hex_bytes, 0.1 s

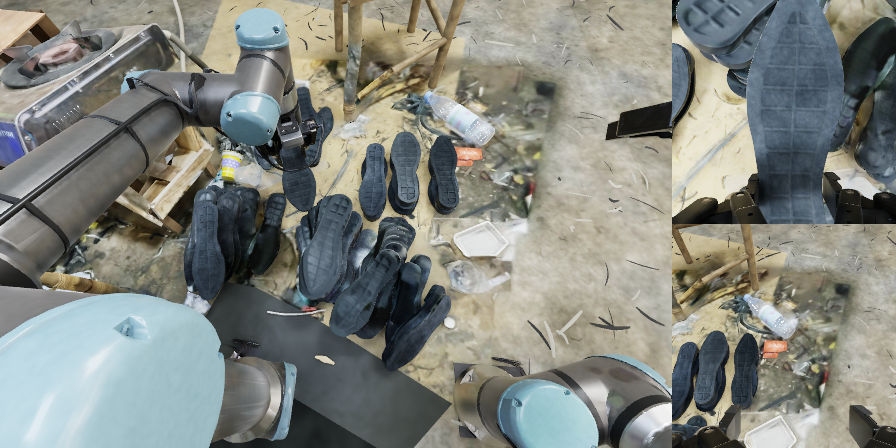R 403 324 270, 4 85 53, 100 0 -7, 88. L -128 585 442, -3 100 2, -95 -2 -32, 56. Camera 762, -3 91 40, 100 3 0

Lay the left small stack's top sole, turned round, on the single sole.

8008008008008008000008CA89D90C7E27EF8EB898
